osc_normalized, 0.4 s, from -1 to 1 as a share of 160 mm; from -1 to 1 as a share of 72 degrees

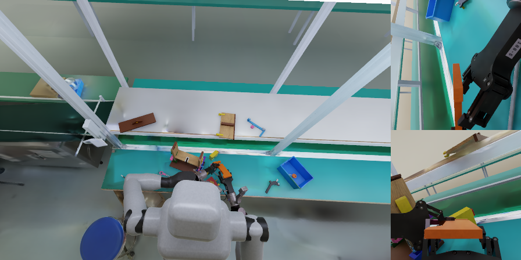R 311 -186 96, 94 32 12, 34 -86 -39, 62. L 354 -143 97, 55 -70 -45, -48 18 -86, 10. Camera 12 8 1196, 49 1 -87, 6 -100 2

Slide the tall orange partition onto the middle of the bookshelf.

[0.073, 0.025, 0.015, 0.001, -0.003, 0.002, -0.78, 0.000, 0.000, 0.000, 0.000, 0.000, 0.000, 1.00]
